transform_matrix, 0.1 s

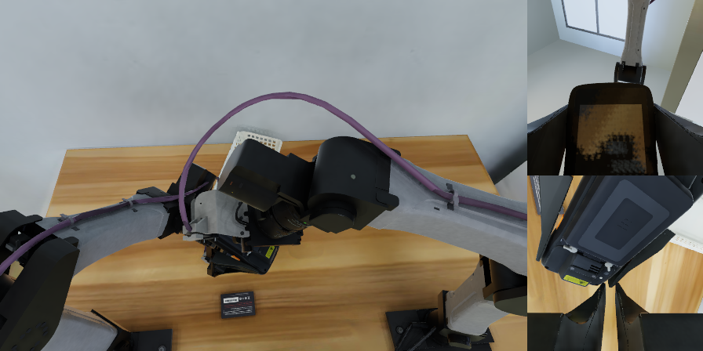R 152 30 242, 19 37 -91, 98 3 21, 9. L 131 42 198, -50 -86 -11, 87 -50 -3, 75. Camera -47 72 742, 52 -7 -85, -8 -100 4
right matrix: -0.104 0.976 0.190 0.152 0.930 0.028 0.366 0.030 0.352 0.215 -0.911 0.242; gripper: 0.009
left matrix: 0.029 0.868 -0.497 0.131 0.115 -0.496 -0.861 0.042 -0.993 -0.033 -0.114 0.198; gripper: 0.075

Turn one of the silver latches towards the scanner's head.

right matrix: -0.103 0.975 0.199 0.153 0.928 0.022 0.372 0.030 0.358 0.223 -0.907 0.244; gripper: 0.008
left matrix: 0.037 0.868 -0.496 0.132 0.114 -0.496 -0.861 0.041 -0.993 -0.025 -0.117 0.196; gripper: 0.034
